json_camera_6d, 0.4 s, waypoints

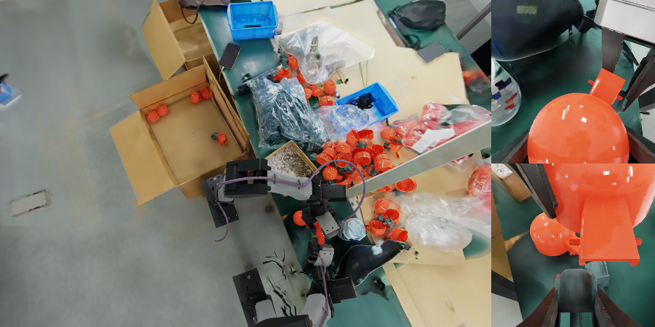R 261 317 910, 2 -64 77, 99 11 6, 21. L 282 243 880, 28 83 49, -91 39 -13, 58. Camera 1336, 0 -28 -96
{"right": {"position": [0.261, 0.317, 0.910], "rotation": [0.121, -0.760, -0.639, 0.992, 0.107, 0.061], "gripper": 0.021}, "left": {"position": [0.282, 0.243, 0.880], "rotation": [0.295, 0.408, -0.864, -0.913, 0.387, -0.129], "gripper": 0.058}}

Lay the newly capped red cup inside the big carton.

{"right": {"position": [0.275, 0.310, 0.901], "rotation": [0.074, -0.757, -0.649, 0.995, 0.099, -0.002], "gripper": 0.000}, "left": {"position": [0.282, 0.243, 0.880], "rotation": [0.296, 0.408, -0.864, -0.913, 0.385, -0.131], "gripper": 0.017}}
